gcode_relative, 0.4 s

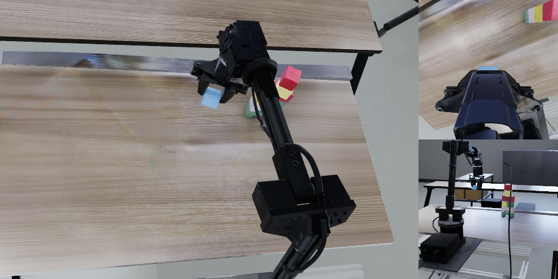R 372 20 171, -1 0 -100, -39 -92 1, 29. Camera 5 250 798, 38 -29 -88, -13 -96 26

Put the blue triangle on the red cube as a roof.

G91 G1 X9.7 Y-42.2 Z23.2 A-0.1 B-0.6 C-1.2 S0.0
